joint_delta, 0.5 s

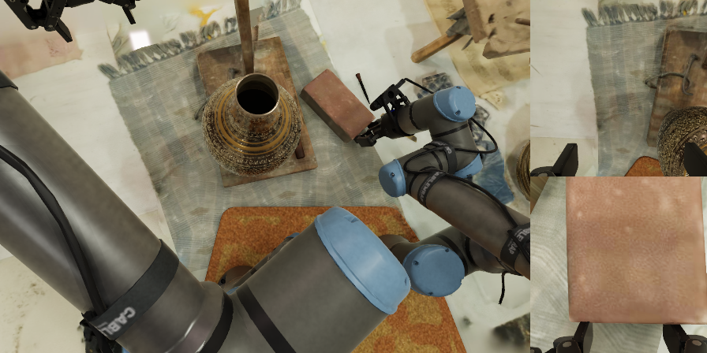R joints -77 -89 -143 -29 102 -17, 381 -214 48, 13 24 -96, 52 -84 -14, 61. L joints -61 -97 -60 -114 91 19, 512 349 481, -1 0 -100, 18 -98 0, 88. Camera 196 208 932, 12 -12 -99, -19 -98 10

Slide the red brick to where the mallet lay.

R501507502494500500499
